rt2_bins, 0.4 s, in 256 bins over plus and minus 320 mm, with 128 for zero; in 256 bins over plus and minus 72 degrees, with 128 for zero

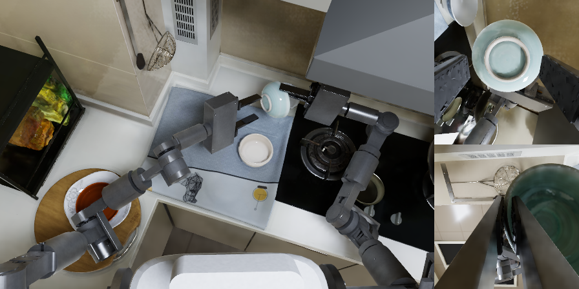R 606 -196 291, 34 94 4, -2 4 -100, 6. L 565 -112 255, 52 -81 -26, 39 -5 92, 66. Camera 12 32 1244, 40 -3 -92, -2 -100 2

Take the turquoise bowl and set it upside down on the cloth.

0 128 128 128 128 128 128 255 133 119 126 128 128 128 73
